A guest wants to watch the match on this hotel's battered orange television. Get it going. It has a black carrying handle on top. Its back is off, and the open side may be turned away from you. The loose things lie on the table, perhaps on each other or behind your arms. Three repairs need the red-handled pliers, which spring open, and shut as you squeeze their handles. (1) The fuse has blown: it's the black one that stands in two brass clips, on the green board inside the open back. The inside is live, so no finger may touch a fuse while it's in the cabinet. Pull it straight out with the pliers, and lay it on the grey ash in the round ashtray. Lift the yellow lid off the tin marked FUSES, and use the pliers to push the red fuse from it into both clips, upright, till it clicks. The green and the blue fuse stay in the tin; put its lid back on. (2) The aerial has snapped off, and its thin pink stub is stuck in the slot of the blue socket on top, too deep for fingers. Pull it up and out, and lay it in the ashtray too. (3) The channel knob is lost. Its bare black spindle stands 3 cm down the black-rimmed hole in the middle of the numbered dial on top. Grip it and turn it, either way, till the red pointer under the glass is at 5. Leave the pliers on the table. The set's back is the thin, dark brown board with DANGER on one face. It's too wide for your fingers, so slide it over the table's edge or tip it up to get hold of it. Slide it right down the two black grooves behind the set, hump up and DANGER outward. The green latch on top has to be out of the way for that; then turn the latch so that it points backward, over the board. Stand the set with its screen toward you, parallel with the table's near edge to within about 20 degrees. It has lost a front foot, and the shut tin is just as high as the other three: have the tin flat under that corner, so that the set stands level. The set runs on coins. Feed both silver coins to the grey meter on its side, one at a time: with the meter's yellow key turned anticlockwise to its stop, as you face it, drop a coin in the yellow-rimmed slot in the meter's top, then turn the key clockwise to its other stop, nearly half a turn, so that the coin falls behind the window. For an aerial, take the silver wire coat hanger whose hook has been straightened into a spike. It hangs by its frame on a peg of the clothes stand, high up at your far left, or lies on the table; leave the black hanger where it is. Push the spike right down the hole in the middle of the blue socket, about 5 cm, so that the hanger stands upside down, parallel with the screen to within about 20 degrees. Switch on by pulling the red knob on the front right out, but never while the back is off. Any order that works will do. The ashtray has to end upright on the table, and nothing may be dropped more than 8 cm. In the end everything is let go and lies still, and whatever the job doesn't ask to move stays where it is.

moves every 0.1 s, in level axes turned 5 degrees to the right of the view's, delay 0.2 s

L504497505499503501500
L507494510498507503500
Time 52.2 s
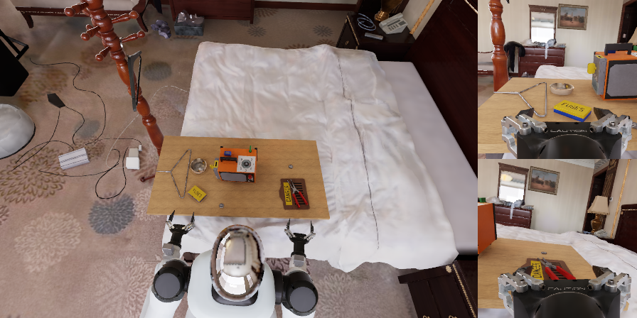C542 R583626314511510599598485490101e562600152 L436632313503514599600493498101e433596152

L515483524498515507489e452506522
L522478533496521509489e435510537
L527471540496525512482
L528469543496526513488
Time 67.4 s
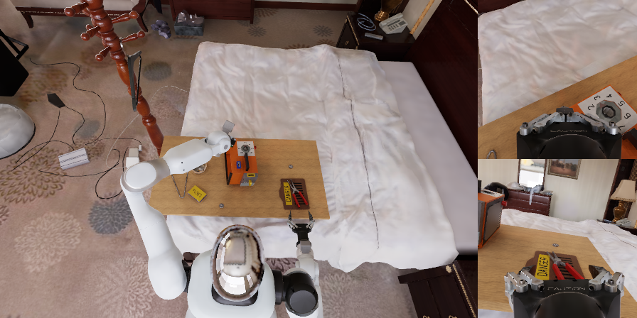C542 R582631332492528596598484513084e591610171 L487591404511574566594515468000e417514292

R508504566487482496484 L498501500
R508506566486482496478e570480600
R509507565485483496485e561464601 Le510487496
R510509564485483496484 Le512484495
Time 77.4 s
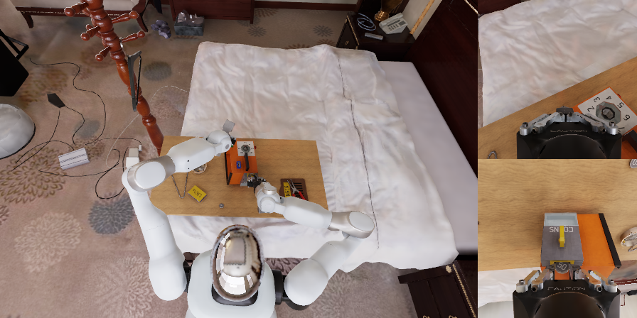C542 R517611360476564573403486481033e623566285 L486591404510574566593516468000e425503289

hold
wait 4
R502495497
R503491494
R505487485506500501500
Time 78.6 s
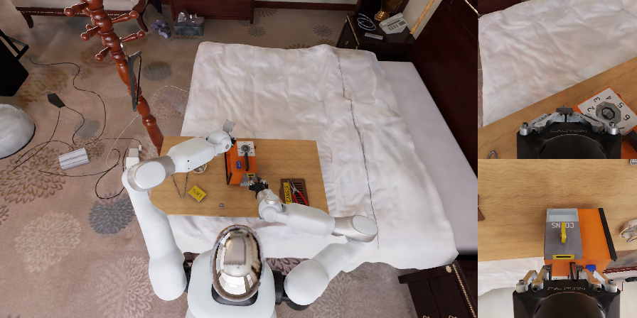C542 R520605355477547585403487481035e626570280 L486591404510574566593516468000e425503289

R492543472522502505494e486556487
R493539480515502504500e486549488
R498535488508503503500e490537487
R501518497503502501500
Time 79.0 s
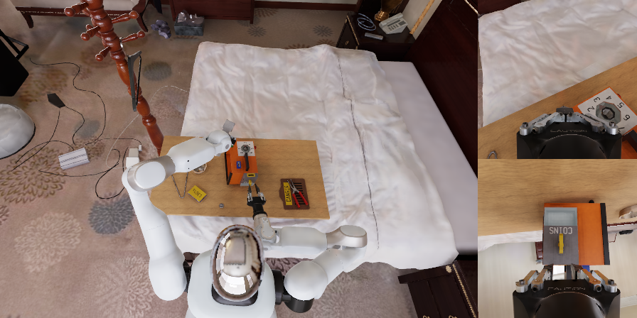C542 R518616346477517596403487479031e625585275 L486591404510574566593516468000e425503289

R502508500
hold
hold
R500500504
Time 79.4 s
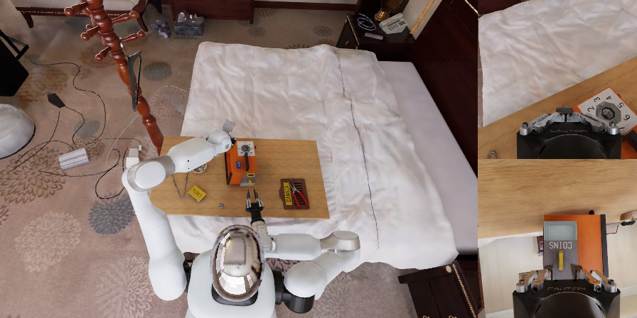C542 R518621345479514597403486481031e623592273 L486591404510574566593516468000e425503289

R499501507
R498501515500501500494
R496502522500501500494e495509499
R496501523500500500493e496510497
R499503519
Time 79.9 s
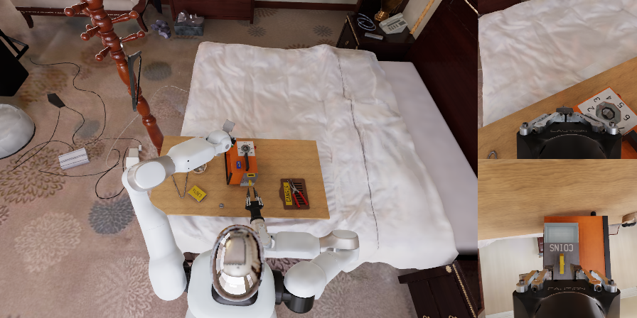C542 R517622351479514597403487481026e622592273 L486591404510574566593516468000e425503289

R500500511500501500488
R500499504501501500488
R500499501500500500489
R500500501500500500492
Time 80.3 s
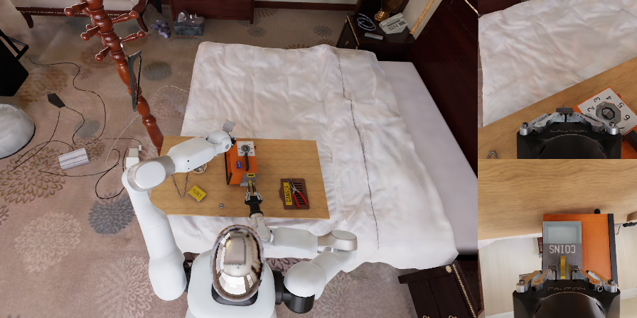C542 R517623355479514597403487481014e621594273 L486591404510574566593516468000e425503289

R500499501500500500494
R500499501500500500495
R500499501500500500495
R501499501500500500495
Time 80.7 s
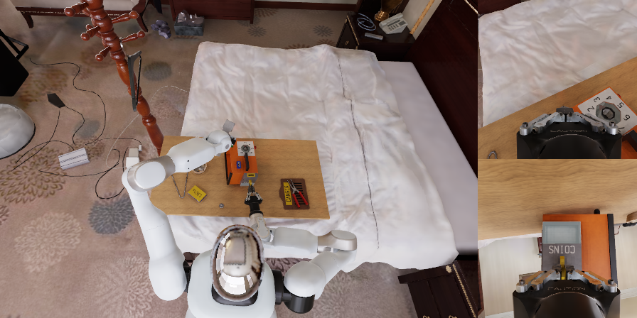C542 R516623355479515597403486481007e621594273 L486591404510574566593516468000e425503289

R500499501499500504504
R500499501498500508500
R501499501495498517500
R501499501493497525500e515504475
R502498500493498530500e514511466
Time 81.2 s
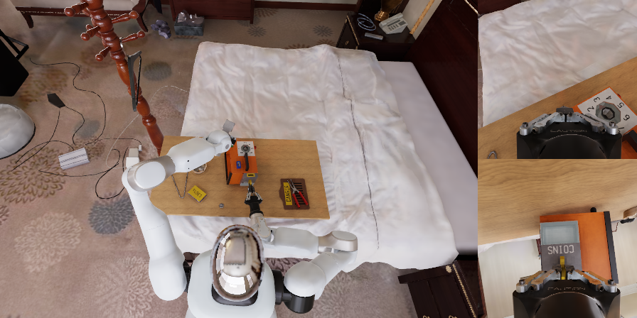C542 R516623355475515596406471480007e622595270 L486591404510574566593516468000e425503289

R502498500493498534500
R503498501494498535500
R503498501495499535500e501524460
R503499501495501535500e491540449
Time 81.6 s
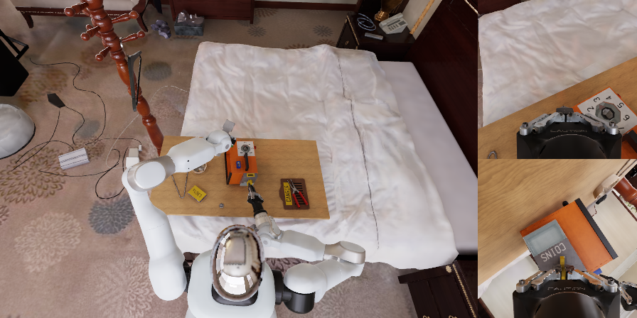C542 R515623355464511593433428482007e626599257 L486591404510574566593516468000e425503289

R504499501495502537500
R505499502495504537500
R505499502495505535500e469541455
R504500502494506535500e459544449
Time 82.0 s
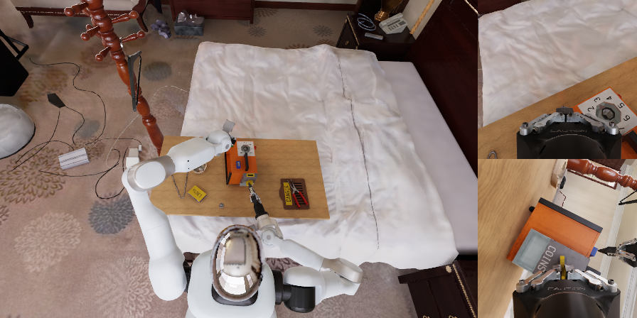C542 R515622355463497593480403489007e621612241 L486591404510574566593516468000e425503289

R507500503493507536500
R506500503492507535500
R505500502491507534500e450527461
R505500502490506534500e446524460
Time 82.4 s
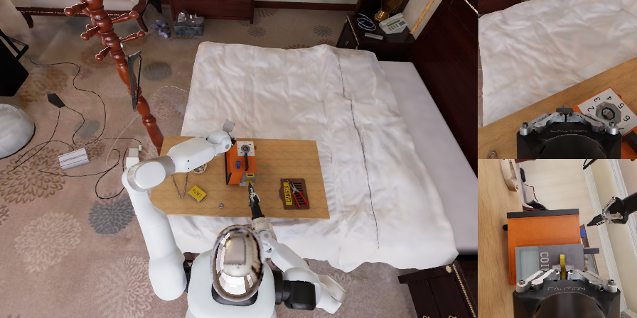C542 R516622355473490596532405499007e605627224 L486591404510574566593516468000e425503289

R506501502488506535500
R505500502487506535500
R504499501487505534500
R503499500488503531500
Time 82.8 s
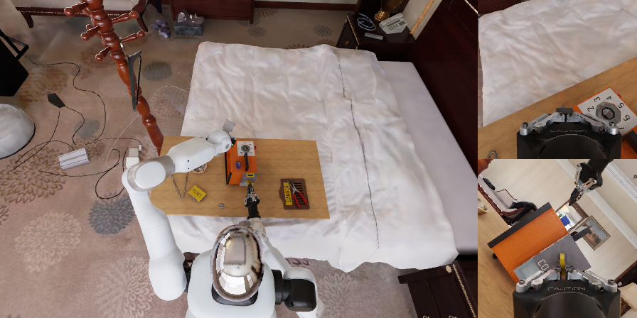C542 R516623355485497599575434509007e587634212 L486591404510574566593516468000e425503289

R503499500489501528500e483502492
R503498500492501519500e498501501
R502498501496501510500
R501498501499500505500
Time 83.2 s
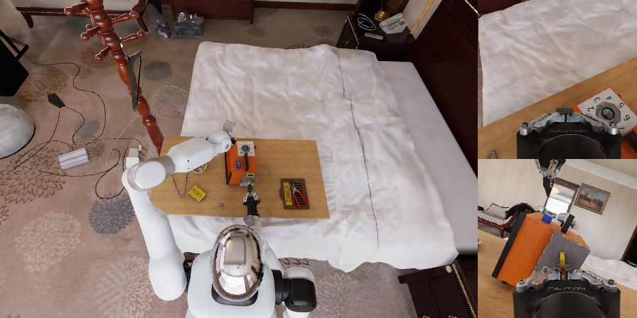C542 R516623355486507599593468515007e577636207 L486591404510574566593516468000e425503289

R501498501e503500502
R501498501
R501498501
R501498501
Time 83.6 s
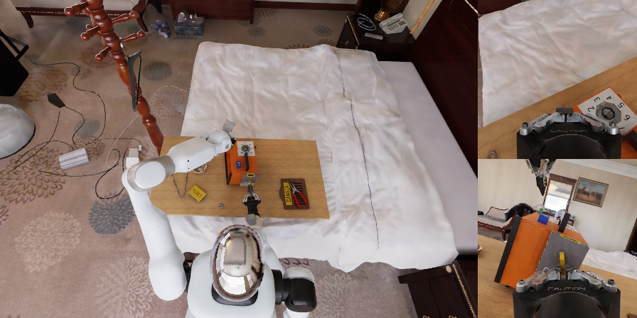C542 R517624355486508599595475516008e577636207 L486591404510574566593516468000e425503289

R501498501
R501498500
R501498500
R501498500
R501498500
R501498500
R501498500
R500498500
R500498500502500496500
R500498500503500492500
R499498500507500482500
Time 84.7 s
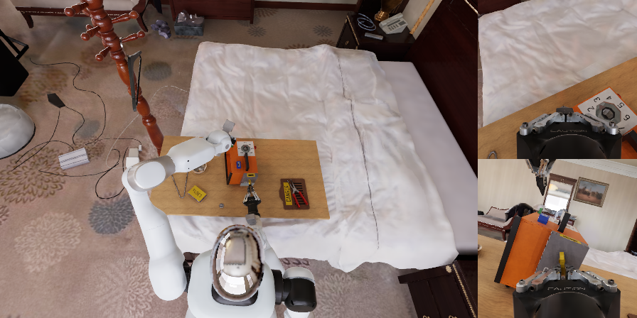C542 R517623355486508599595472515007e580636209 L486591404510574566593516468000e425503289

R499498501511500474500e532495522
R498499501513498470500e538492525
R498499501514496466500
R498500500513495465500
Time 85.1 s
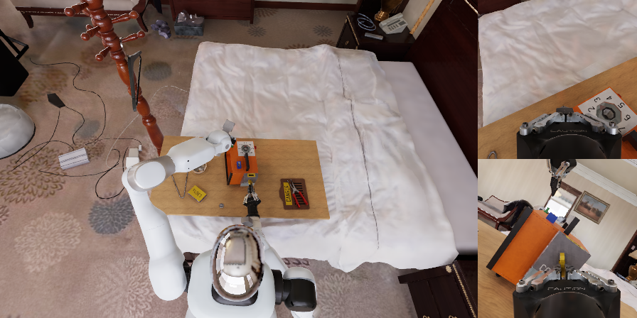C542 R517623355487499599579440510007e589634215 L486591404510574566593516468000e425503289

R498500500512495465500
R498501500511494465500e528486514
R498501500510494465500e526485511
R499502500508495465500
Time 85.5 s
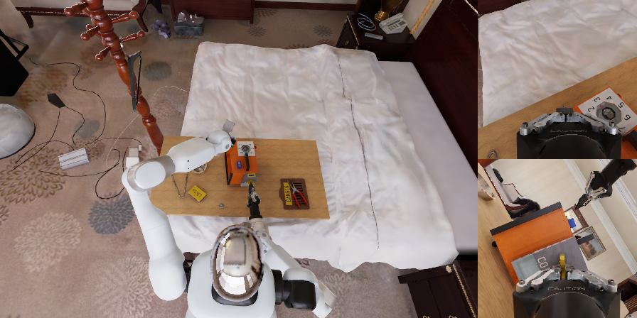C542 R517622355476490597537407500007e605627225 L486591404510574566593516468000e425503289

R499501500507495464500
R499501500506495464500e523481514
R498501500505496464500e515487507
R500502500504498464500
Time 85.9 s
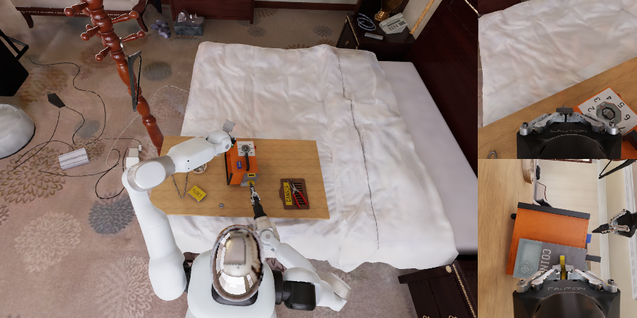C542 R517622355465495593484402489007e616619232 L486591404510574566593516468000e425503289

R499501500504498464500
R499500500505500464500e504494514
R499500499505501464500e496502512
R499501499505503466500
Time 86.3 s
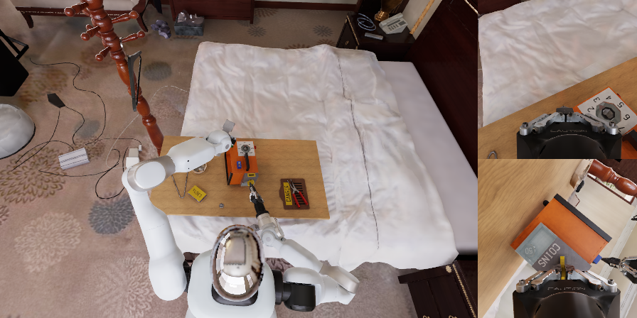C542 R517622356464509593435426482007e621614239 L486591404510574566593516468000e425503289

R499500500507503465500
R498499500508503468500
R498499500508503472500
R498500500506502481500
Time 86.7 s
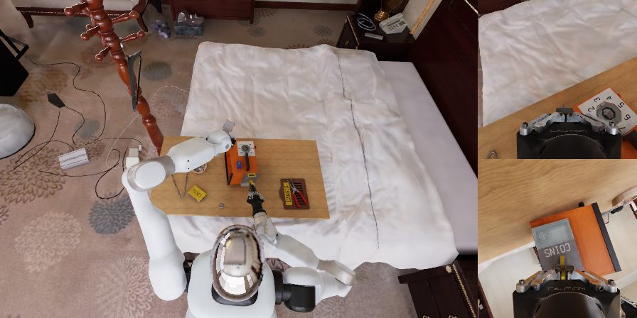C542 R517623355475516596406471481007e618615245 L486591404510574566593516468000e425503289

R498500500504501489500
R499500500502501495500
hold
hold
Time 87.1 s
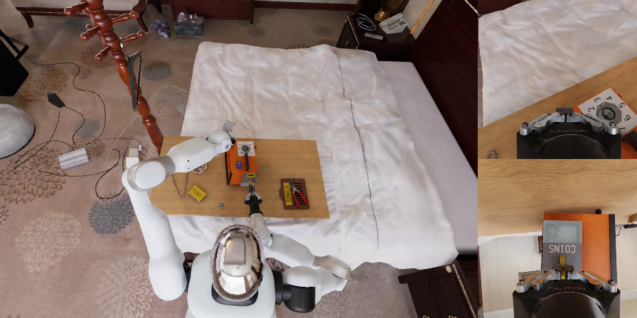C542 R516622355480514597402491481007e616616249 L486591404510574566593516468000e425503289

hold
hold
hold
hold
hold
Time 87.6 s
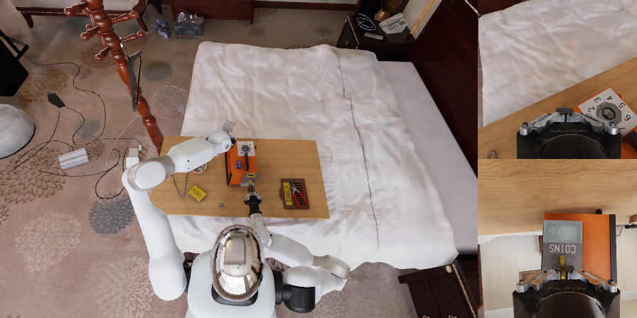C542 R516622355481514597402491482007e615616249 L486591404510574566593516468000e424503288

R501501501500500500514 L498501493500502500514
R501500501500500500508 L496503487499505499506
R500500500500500500520 L491509471499511499506
R500499499500500500514 L487513459499515499500e462497473
R502498489499500500510 L485522448498519499510e456502468
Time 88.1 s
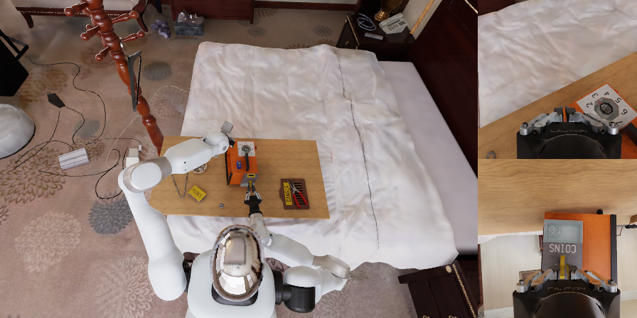C542 R516622355481514597402491482019e616616249 L485592399516574565590516460005e418503284

R504497480 L484527445499522500508
R503497473 L484534444499522499513
R504498472 L487535445499522499510
R501499483 L488539448498522499515
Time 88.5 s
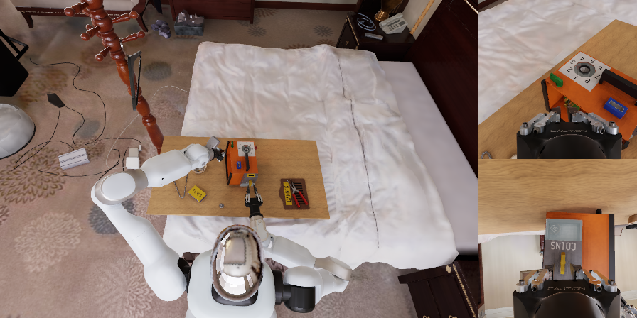C542 R518621349481514597402492482029e617615247 L479601378536574557573515434016e401506273

R500501494 L489540450498522499510
R500500498 L489542452498522499514
L491543452497521498510e477529489
L491542452495520497508e479531492
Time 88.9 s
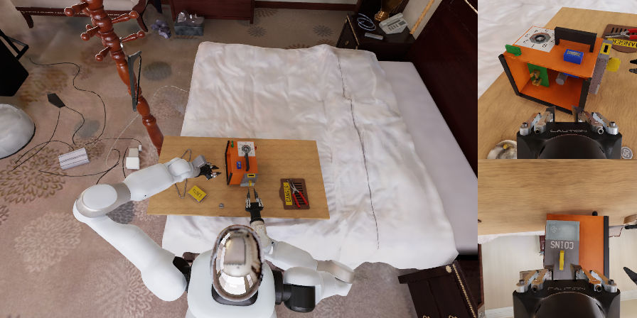C542 R518621346481514597402491482029e619615244 L475616358554574540546514412033e389515264

L492539453494519496500
L492534458494517496500
L492531459493516495500
L493521472495511496500e494517502
